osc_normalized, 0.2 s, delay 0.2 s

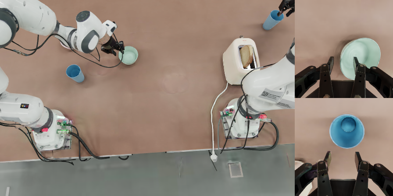R 522 -838 155, -8 10 -99, 0 -99 -10, 49. L 391 138 58, 2 -30 -95, 1 -95 30, 45. Camera -220 -9 1079, 29 -1 -96, -6 -100 -1

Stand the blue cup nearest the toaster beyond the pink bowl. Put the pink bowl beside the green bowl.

[0.026, -0.062, -0.008, 0.016, -0.016, 0.003, -0.16, 0.073, 0.163, 0.019, -0.001, 0.006, -0.064, -0.18]
